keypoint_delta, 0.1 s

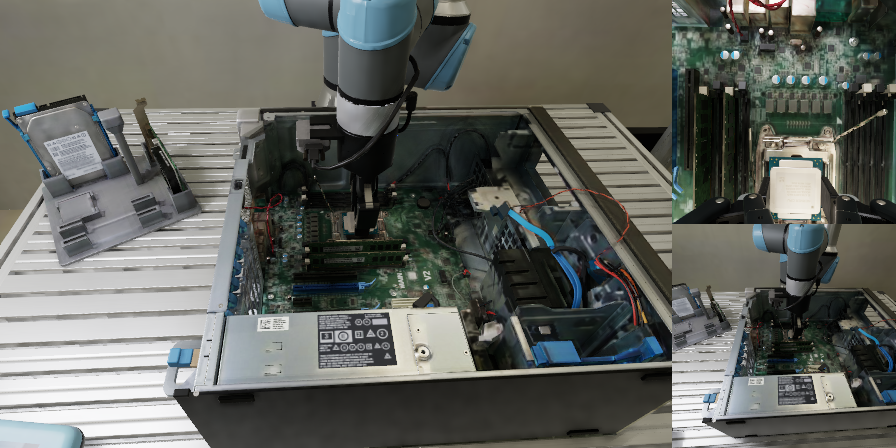R 42 443 432, 0 100 0, -6 0 100, 45. Camera 485, 1 72 69, 100 -1 0

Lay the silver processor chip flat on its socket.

R500504501498500539502500461
